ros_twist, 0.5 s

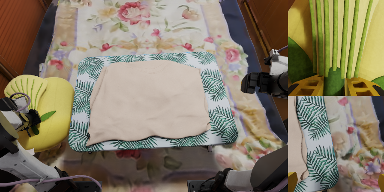R 300 -397 501, 40 -6 -91, -16 -99 -1, 94. L 307 500 253, 49 24 -84, 45 -90 0, 18. Camera -44 4 1065, 49 -1 -87, -1 -100 0

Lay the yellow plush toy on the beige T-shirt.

right_twist: {linear: {x: 0.000, y: 0.000, z: 0.000}, angular: {x: 0.00, y: 0.00, z: 0.00}}
right_gripper: {position: 0.094}
left_twist: {linear: {x: 0.001, y: 0.001, z: -0.001}, angular: {x: 0.00, y: -0.01, z: 0.00}}
left_gripper: {position: 0.000}
